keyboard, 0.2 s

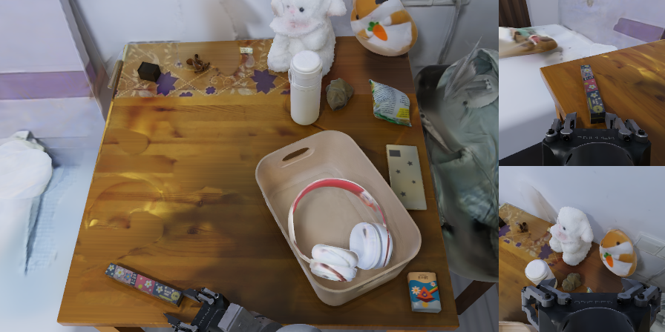R 221 546 695, -25 83 51, 90 1 44, 102. L -207 864 256, -75 50 44, 50 0 86, 46. Camera 878, -7 84 54, 100 8 0

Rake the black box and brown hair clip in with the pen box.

L> a1 s4 x4
